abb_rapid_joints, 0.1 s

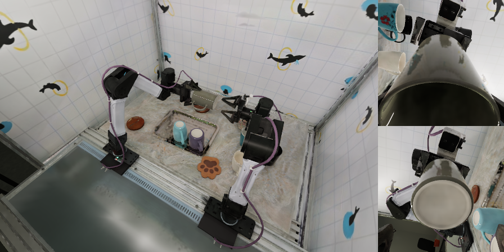R joints 7 108 58 50 -84 79, 375 -92 235, -1 100 -1, 22 0 -98, 96. L joints -14 108 59 49 77 -97, 374 50 236, 0 -100 0, 13 0 99, 80. Camera -249 -264 783, 58 34 -74, 51 -86 0
T_ROB_R: MoveAbsJ [6.8,107.6,58.2,50.4,-84.1,78.7], vmax, fine, tool0;
T_ROB_R: g_MoveTo 95.6;
T_ROB_L: MoveAbsJ [-14.2,108.2,59.5,48.6,77.2,-97.4], vmax, fine, tool0;
T_ROB_L: g_MoveTo 80.2;

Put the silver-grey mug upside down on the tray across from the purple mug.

T_ROB_R: MoveAbsJ [6.8,107.3,58.2,48.5,-83.7,78.3], vmax, fine, tool0;
T_ROB_R: g_MoveTo 95.8;
T_ROB_L: MoveAbsJ [-14.1,108.0,59.5,47.3,76.7,-96.4], vmax, fine, tool0;
T_ROB_L: g_MoveTo 63.9;
